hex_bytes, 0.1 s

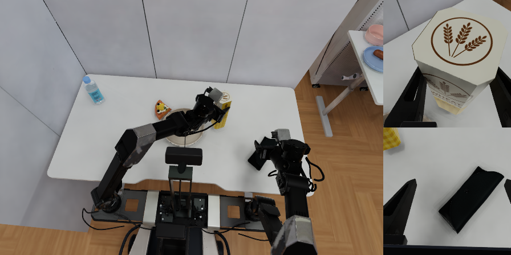R 320 764 345, -2 58 82, 100 0 2, 96. L 142 738 508, 64 36 67, 72 -1 -69, 63. Camera 952, 2 88 47, 100 -2 0

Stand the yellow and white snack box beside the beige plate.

80080080080080080000079F83583B7F97F98038BF
